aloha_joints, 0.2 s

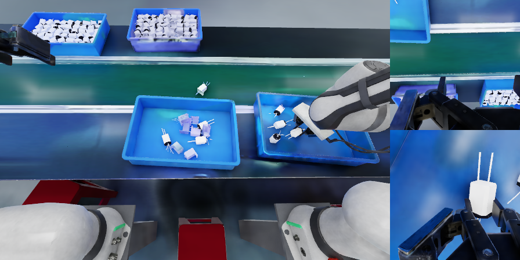R joints -28 5 15 -162 -8 167 55, 358 -408 24, 0 1 -100, 87 50 0, 30. L joints 5 -62 6 -160 2 125 8, 344 399 387, 44 2 -90, -1 100 2, 88. Camera 35 52 655, 46 -2 -89, -1 -100 2
[0.090, -1.081, 0.098, -2.796, 0.042, 2.181, 0.135, 1.00, -0.480, 0.096, 0.254, -2.824, -0.133, 2.920, 0.953, 0.35]

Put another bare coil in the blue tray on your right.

[0.090, -1.081, 0.098, -2.796, 0.042, 2.181, 0.135, 1.00, -0.481, 0.088, 0.256, -2.832, -0.130, 2.921, 0.950, 0.00]
